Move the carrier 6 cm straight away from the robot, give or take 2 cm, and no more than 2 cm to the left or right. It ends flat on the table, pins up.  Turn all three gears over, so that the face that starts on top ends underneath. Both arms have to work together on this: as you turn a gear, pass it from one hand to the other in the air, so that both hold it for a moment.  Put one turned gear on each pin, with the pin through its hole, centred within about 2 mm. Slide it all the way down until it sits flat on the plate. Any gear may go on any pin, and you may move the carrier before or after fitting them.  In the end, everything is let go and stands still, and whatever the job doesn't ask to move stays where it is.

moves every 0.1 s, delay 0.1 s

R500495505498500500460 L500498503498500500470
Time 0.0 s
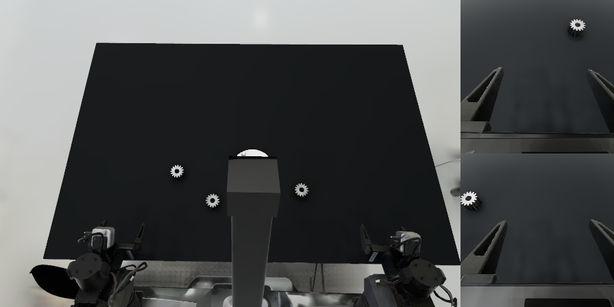C567 R592699283506545589600499494094 L425699285504546588600504494094

R501490509495500500460 L500495506496500500469
R501485520491500500462 L500494512493500500482
R500483527489500500481 L500494517491500500500
R501486529488501500492 L500496517490500500500
R500492531488499499500 L501498519490500500500
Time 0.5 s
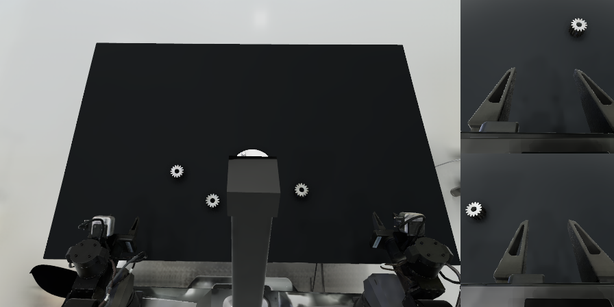C567 R592691291505552585600499495043 L425697289504554584600503493064

R497496534488497499500 L502500521490501500500
R495498536487496500500 L501502523489500500500
R497501524491498500500 L501502516492500500500
R492504522492495499500 L506504515493503499500
R485506525492490499500 L511505518493506499500
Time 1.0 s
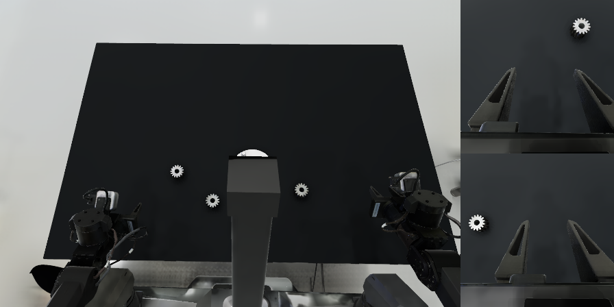C567 R590688305502565576600498500042 L426697298505566575600502492064

R480505529492488499500 L513506519492506498500
R479509526492488499500 L519508518492508498500
R473510524492485499500 L523509518492509499500
R477510519493488499500 L524508515493509498500
R474510517494488499500 L527509512494510499500
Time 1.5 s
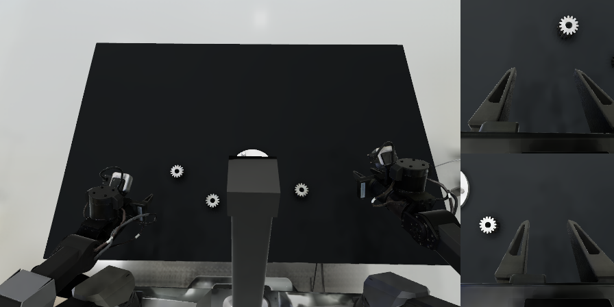C567 R580689318488572568598497520042 L434700305514574566598499480064

R471511517495487498500 L531510512494511500500
R475510514495489498500 L530509509495510499500
R473512511495489499500 L528508507496509500500
R469512511496487498500 L529507505496509501500
R467513511496486498500 L530507505497509500500
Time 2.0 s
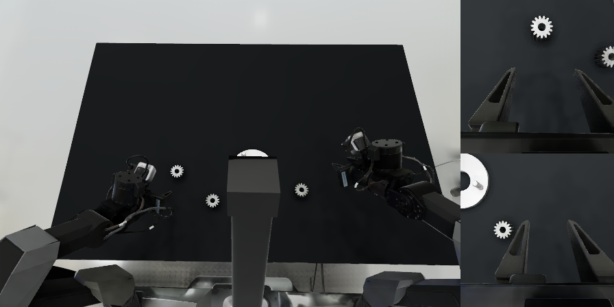C567 R568693325476576560592498540042 L446704309523579557594497466064

R466514510496487498500 L531508502497509500500
R465514508496487498500 L531508500497509501500
R463515506496487498500 L533507500497509501500
R464516504496488498500 L532508499498509501500
R464518503496488497500 L531509497498508502500
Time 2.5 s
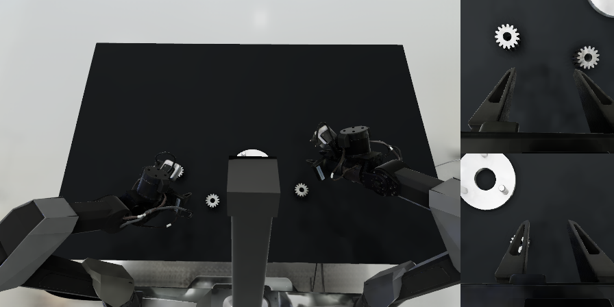C567 R551697331465579550581498559042 L460707310529582549588496453064

R464519502496488497500 L530509496498508502500
R475514501497492498500 L522506497499506501500
R476516501497493497500 L521508497499505502500
R474518501497492497500 L523509497499505502500
R472519501497492497500 L524510497498506502500
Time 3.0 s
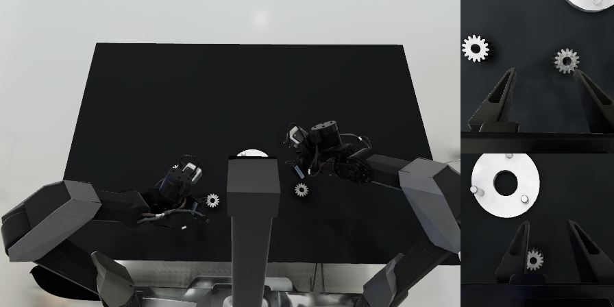C567 R537704332460582541570499571042 L471711308532584544583498445064

R482515499497495498500 L516507497499504502500
R486513500497497498500 L512507498499502502500
R489513500498497498500 L511507499499502501500
R489512501498497498500 L511507500499502501500
R491512500498498498500 L509506500
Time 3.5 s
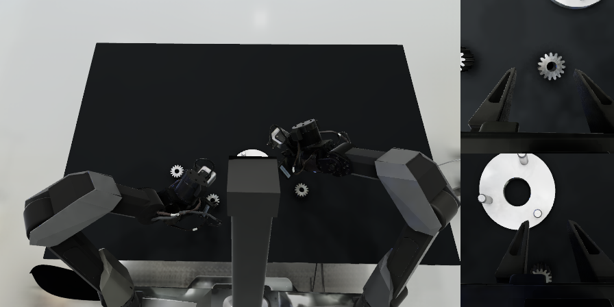C567 R528710333459584535565500576042 L478715307531586540580499440064

R493510500499498498500 L508504500500501501500
R494509499 L507504500
R496505500 L505502500
R497505500499499499500 L504502500500501501500
R497506501 L504503501
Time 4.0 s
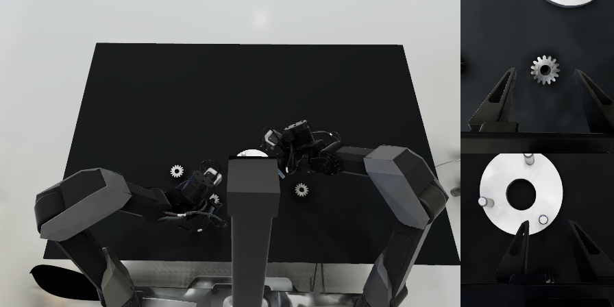C567 R525713334459585533563500577042 L480716306531586540579500439064

R496508501499499498500 L505504501499501501500
R498507500 L504503501
R499504499 L503501501
R500502498
hold
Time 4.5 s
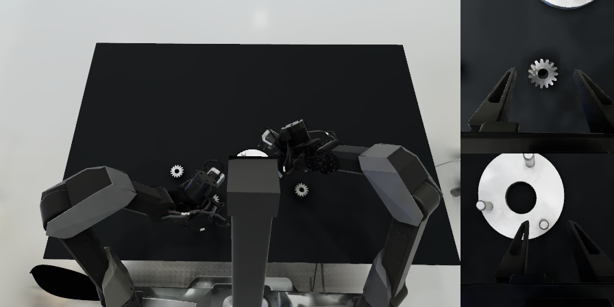C567 R524715334459586532563500578042 L482717307530587539579500439064

R500501498
R501501499
R500501499
hold
hold
hold
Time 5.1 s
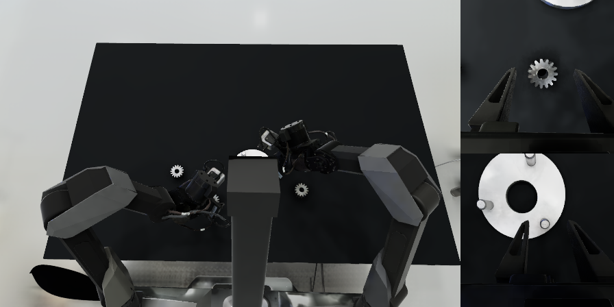C567 R524715334460586532563500578042 L482717306530587539579500438064

hold
R500507500 L499506500
R500514499 L499513499
R501524498 L497523497
R501529497 L496528497
R503524499 L496523497
R503516499 L496517498
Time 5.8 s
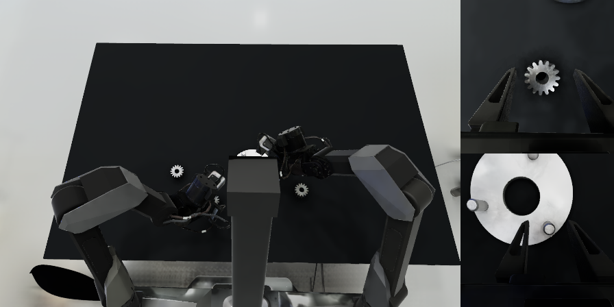C567 R523722333460586532562500578042 L482724306532586539579499438064

R502507501499501500464 L498508499500500501465
R501503501500501500464 L498504499500500500465
R501502501500500500478 L498501500500500500478
R501501500500500500493 L498501500500500500488
R501501500500500500493 L499501500500500500487
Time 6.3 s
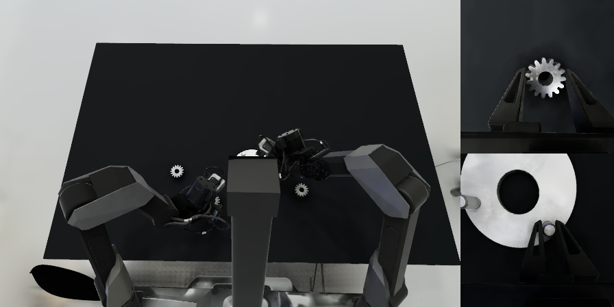C567 R523725333460586532562500578014 L482727306531586539579500438042

R501501500500500500493 L498501499499500501487
L498501499
hold
R501501506 L499496501499499498490
R501501512 L499491501498499496490
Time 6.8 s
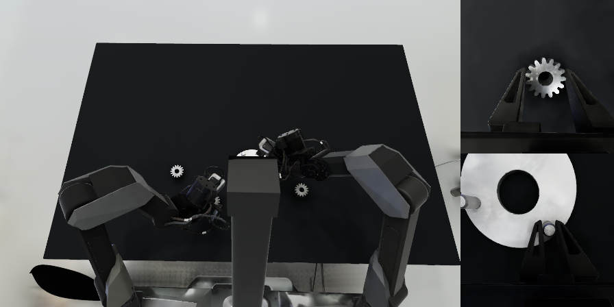C567 R523725333460586532562500579014 L482727306532587539579499438042

R500501524 L500480504496498491490
R500501533 L501469509494496486490
R500501533 L502461521496494483490
R500501529 L501461527496494483490
R500501520 L499464530495494483490
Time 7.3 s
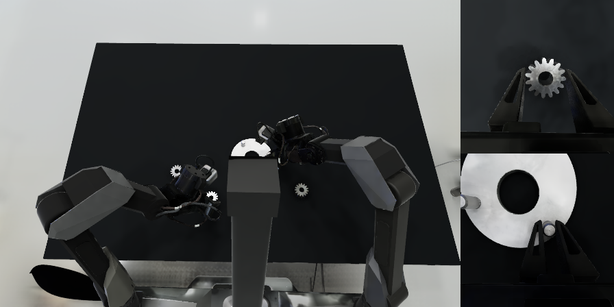C567 R523725345460586531562500579014 L481719307545585528578478441042

R500501514 L499466532495494484490
R501501507500501500529 L498468534496494484490
R501501504500501500529 L498469534496495484490
R500496501500500500540 L497472534495495485490
R499490501500500501524 L498473534495495485490
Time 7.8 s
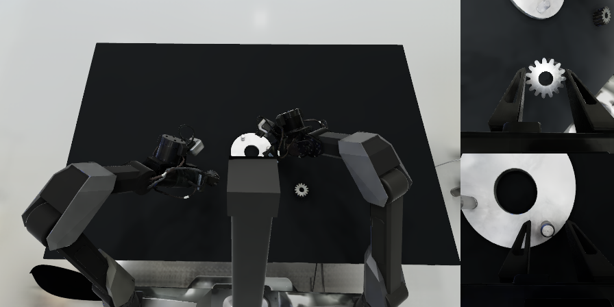C567 R523726349460586531562500578044 L482705320565573521572450452042

R498480501503499506512 L499475534494495485490
R498471502506498511500 L499477534494495486490
R499464504509498515500 L498478535494496486490
R499463505510498517500 L499478534494496485490
R498465505510497517500 L499479534494496485490
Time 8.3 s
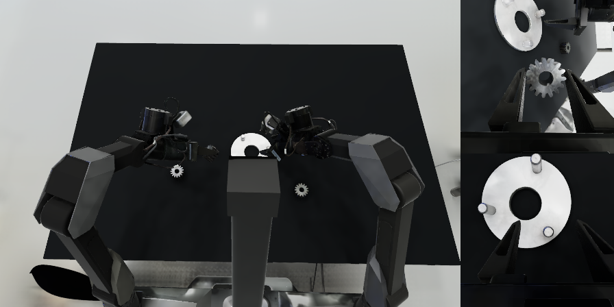C567 R521716350445576535559505581062 L482694334581556517558427465042

R498466506510497516500 L499479533494496486490
R496466507509498516500 L499480533494496486490
R494466507509498516500 L500479533494497485490
R493467508509497517500 L501479533494497485490
R492469509509497517500 L501480533495497485490
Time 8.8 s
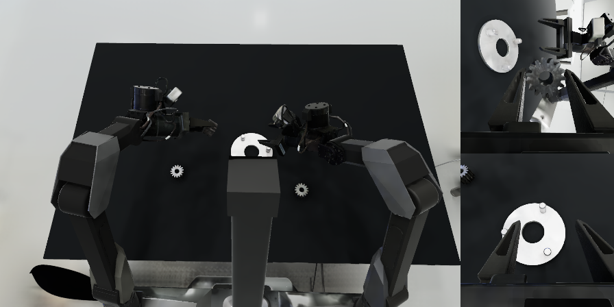C567 R518701352424550541551508586062 L481685349592536516539410481042

R492471510509498516500 L502480532495497485490
R490472509509498516500 L502480532495497485490
R489473509509497516500 L503480531496498485490
R487476509508496516500 L504480530496498486490
R486477511508497516500 L507483524496498486490
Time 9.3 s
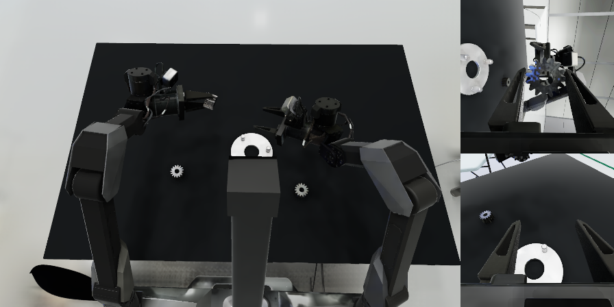C567 R513685356411518541543508590062 L482675365597513519514401497042

R485477512508497517500 L509486518496497485490
R483478511509496517500 L510492508498498489490
R482480511509497516500 L511497501499499493490
R480482511508497516500 L508496498499500496490
R478482509508496516500 L504494498502501498490
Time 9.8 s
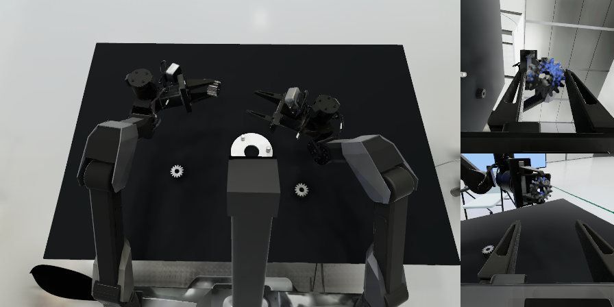C567 R507673362408485537537506593062 L485672371597498523496400506042

R483491505505497510500 L502493499
R484496504504497509500 L502493499
R483494504504497510500 L502493499
R483494504505497510500 L502493499
R486498502503498507500 L502494499
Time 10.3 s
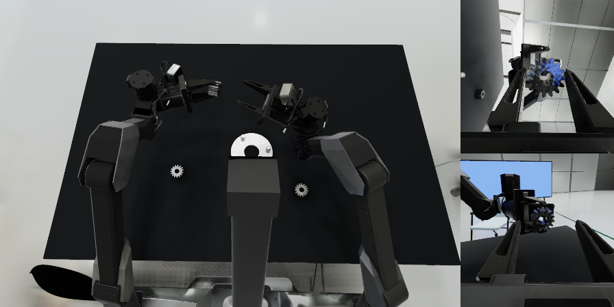C567 R500668366412464531532503595062 L485672371597497523496400506042

R488500502503499504500 L502495499
R489499501502499504500 L501496499
R490498501501499504500 L500497500
R490499501501499504500
R492498501501499503500
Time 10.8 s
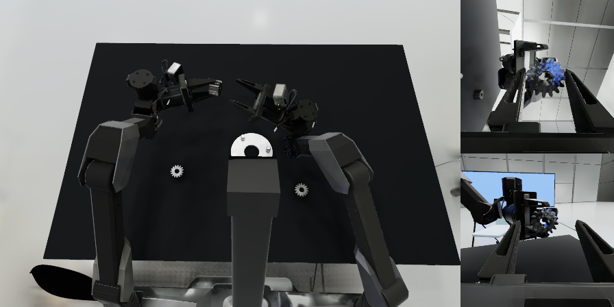C567 R496668367414457527530501596062 L486671371597496523495400504042

R492498500
R492498500
R494497499
R497498499
R498497499
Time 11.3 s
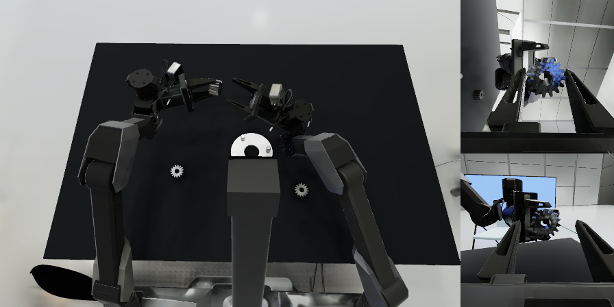C567 R493668368414455526529501596062 L486671371597496523495400504042

R498497499
R498497500
R498497499
R499498499
hold
hold
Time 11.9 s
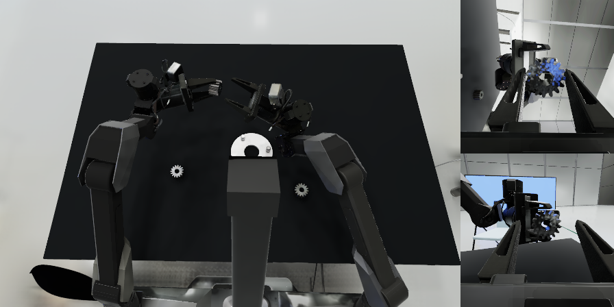C567 R493668367415455526529501596062 L486671371597496523495400504042

hold
R492501502
R485503505
R478506506
R475509507
R480507505
R486506503
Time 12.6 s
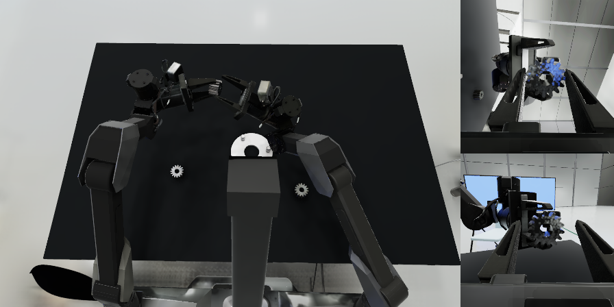C567 R485668370415455526529501596062 L486671371597496523495400504042

R494503501500500500466
R498502500500500500466
R500501500500500500479
R500501501500500500487
R500502501500500500487
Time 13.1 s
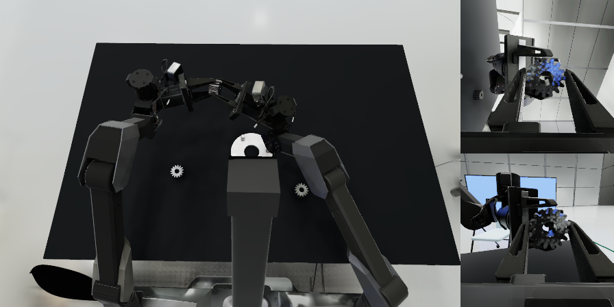C567 R483669370415455526528501596042 L486671371597496523495400504042

R500502501500500500487
R500502501
R501502501
R501501500 L501501499500500500522
R501500500 L501503499500500500522
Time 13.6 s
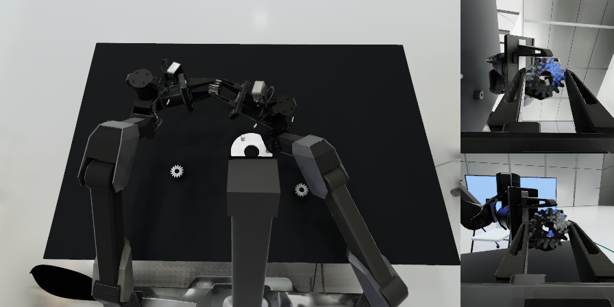C567 R482669370415455526528501596042 L486671371597496523495400504045

R504499499499500499490 L496503500500500501516
R508496498499501498490 L492504502500500502500
R516494494497502492490 L483508501502500509500
R523494491495504487490 L475509501505499515500
R527494488493505485490 L472508493504499516500
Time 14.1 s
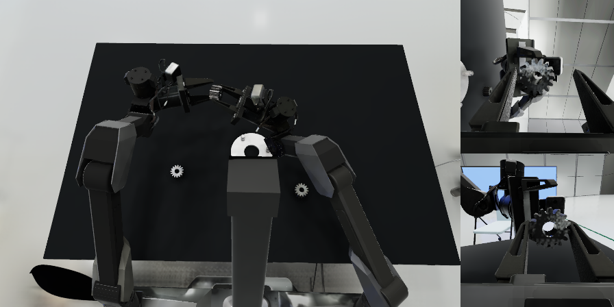C567 R484675368411465529529505596042 L482674371598503521503400500063

R527491484494505485490 L475509487504499516500
R523492481494504485490 L478515483503499517500
R520495480494504485490 L480517482503499518500
R517498479494503485490 L482517480503499517500
R514499478494503486490 L484518479503499517500
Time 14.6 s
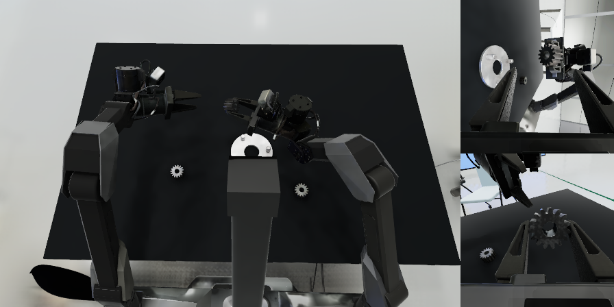C567 R494681362408500540540509591042 L472680363593529522532406488063

R512500478494503486490 L484519478503499518500
R511501478494503485490 L485520477503499518500
R510502478494503486490 L486520477503500517500
R509502479494503486490 L487520475504500517500
R508505479494503486490 L487520475504500517500
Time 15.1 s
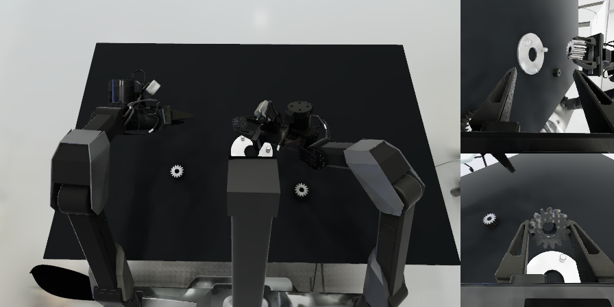C567 R500690352416533544549510587042 L464688354580553527559422480063

R507505480493503486490 L489520474504500517500
R506507481493502486490 L489519476504500517500
R505507482494502486490 L490520475504501517500
R504508484494503486490 L491521475504501517500
R503509484493503486490 L491522474504501517500
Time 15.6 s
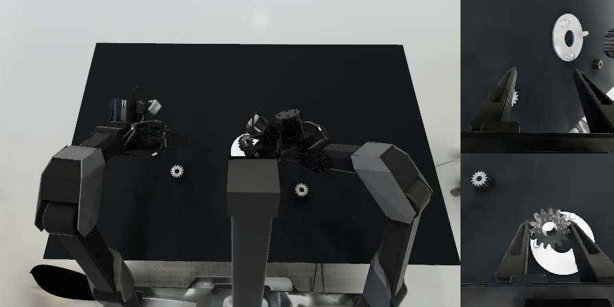C567 R504700342434563541557506582042 L458698343560573534580446474063

R501512486493503486490 L492523475504501517500
R500516487493503486490 L493523476504501516500
R498509492495502492490 L497515483502502510500
R497508496496501495490 L497515486501502509500
R498508499497502495490 L495516490502501511500
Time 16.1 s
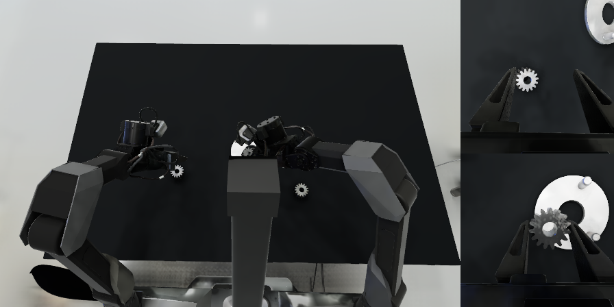C567 R506708336453582534562502579042 L454707334541582540590470469063

R498509499497502494490 L497518487501501510500
R497506498498500496490 L499514490501501507500
R497503500 L499512492501501507500
R498502501500501500490 L498512495501501508500
R499502502 L499512495500501508500
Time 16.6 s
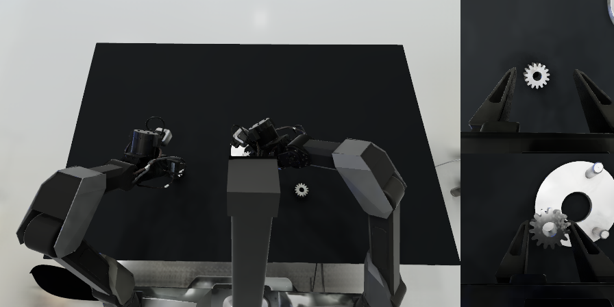C567 R506713335461587531563501578042 L453712332529585544593485468063

R499503502 L499512495500501508500
R499501502 L500512494500501507500
R499501502 L500512495500501507500
R499502502 L499513496500501508500
R500500502 L500511496499501505500
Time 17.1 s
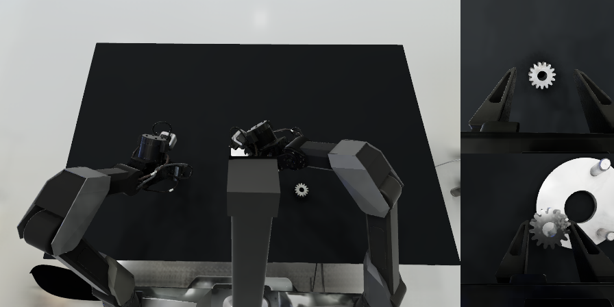C567 R505716334461587531563501577042 L452714332519585548594497467063

R500498502 L500508495498501502500
R500495503 L499506496
R499495503 L499505497
R499495503 L499505497
R499495503 L499505497
R500495503 L499505497
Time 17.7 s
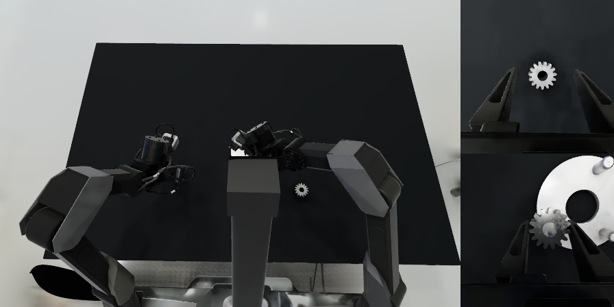C567 R505717334462587531563501577042 L453716331518586548594499467063

R500496502 L499503498
R500497502
R500498501
hold
hold
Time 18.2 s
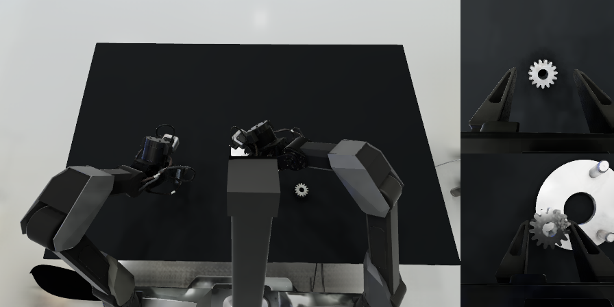C567 R505716335461586532564501577042 L452717331517586547594500466063

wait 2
R499502500 L500503500
R497504501 L500505500
R497507501 L500508499
R497509500 L499508498
R499509500 L499509498
R500508499 L499509499
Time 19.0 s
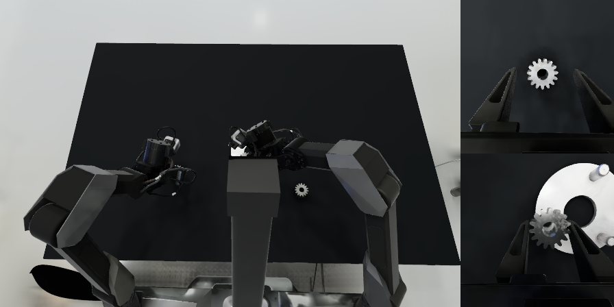C567 R504717336460586532564501577042 L453719330517586547594500466063

R500508499 L499509499
R500508498 L499508499
R500510498 L499508499
R500511498 L499508499
R499510498 L499506499
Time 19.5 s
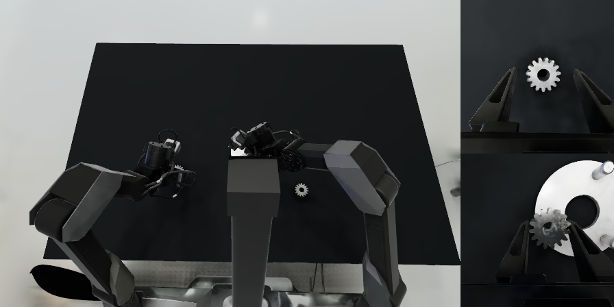C567 R504719336460586532564501577042 L453723330517586547594500466063

R500510498 L499506499
R500511498 L499506500
R500510499 L499506499
R500511498 L499506499
R500511498 L499507499
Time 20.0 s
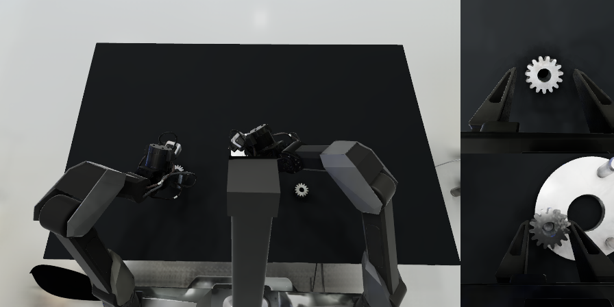C567 R504722336460586532564501577042 L452725329517586547594500466063

R500509498 L499505500
R500508499 L499505500
R500507499 L500504500
R500506498 L500504500
R500505498 L500502500
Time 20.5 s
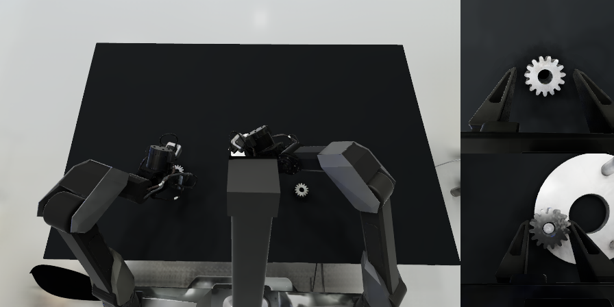C567 R504724336460586532564501577042 L452728329517587547594500466063

R500504498
R500503498
R500503498
R500503499
R500503499
R500502499
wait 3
R500500500500499500519 L500500500500500500465
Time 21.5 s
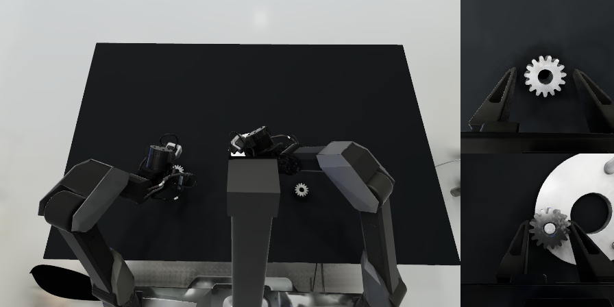C567 R504725336460586532564501577042 L452728329517587547594500466063

R500500500500499500519 L500500500500500500465
R500496500500500500516 L500500500500500500478
R500493500500500500505 L500500500500500500488
R500483501503499505500 L500495500499500498487
R500473502506498511500 L500490500498500495487
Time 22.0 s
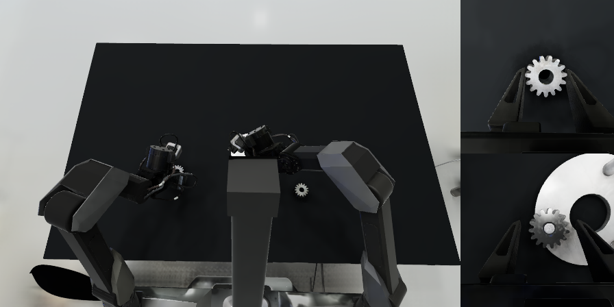C567 R504724336459586532563501578062 L452728329518587547594499466042

R501467504508497515500 L502478503497500489490
R501466505509497517500 L503466508497498484490
R503468508509497517500 L505458518498497482490
R504469509509497516500 L506459522498498482490
R504470512509497516500 L508462525497498482490
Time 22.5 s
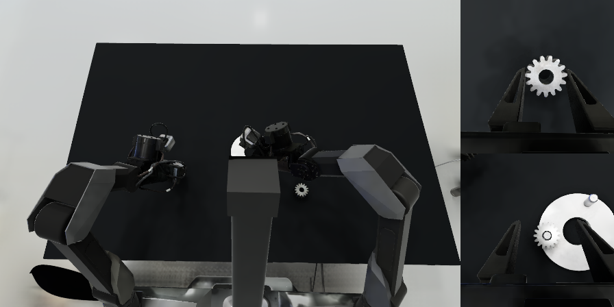C567 R502708338436566539557507582062 L455718330538585536591473468042

R504471513509497516500 L509465525497497482490
R504473515509498516500 L510468526497498482490
R504474515509498516500 L511471525495499482490
R503475516509497516500 L512472526495499483490
R503475517508497516500 L513473527495499483490
